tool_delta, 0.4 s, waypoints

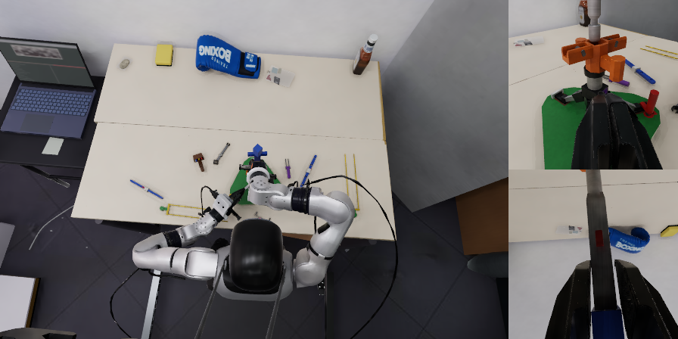R 19 823 317, -3 68 73, -100 -6 2, 18. L -27 956 260, 70 10 71, 71 0 -70, 0. Camera 1079, 1 94 33, 100 -1 0

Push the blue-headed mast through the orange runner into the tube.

R502500502500499499482 L500500500500500500500
